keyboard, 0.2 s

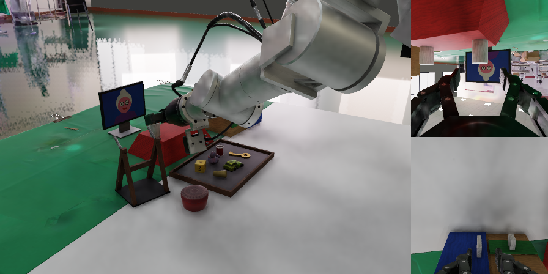R 177 379 1184, -26 94 23, -65 0 -76, 35. L -130 373 971, -45 41 79, -87 0 -49, 62. Camera 501, 0 40 91, 100 0 0

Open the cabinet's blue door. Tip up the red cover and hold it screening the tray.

R> d2 f1 w2 x1 L> f2 w1 x1
